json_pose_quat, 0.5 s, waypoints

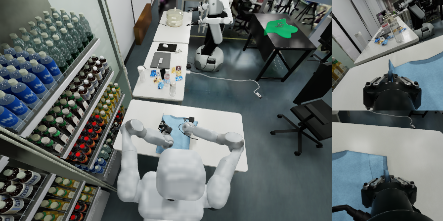R 617 -216 30, 47 -33 -82, -27 -94 23, 12. L 646 102 72, 88 18 -43, -1 -91 -41, 13. Camera -90 23 1309, 57 4 -82, 7 -100 0
{"right": {"position": [0.617, -0.216, 0.030], "rotation": [0.148, 0.948, -0.102, 0.263], "gripper": 0.012}, "left": {"position": [0.646, 0.102, 0.072], "rotation": [0.178, -0.837, 0.114, -0.504], "gripper": 0.013}}

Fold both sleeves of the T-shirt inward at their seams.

{"right": {"rotation": [0.147, 0.948, -0.102, 0.263], "gripper": 0.000}, "left": {"position": [0.643, 0.067, 0.052], "rotation": [0.183, -0.834, 0.124, -0.506], "gripper": 0.028}}
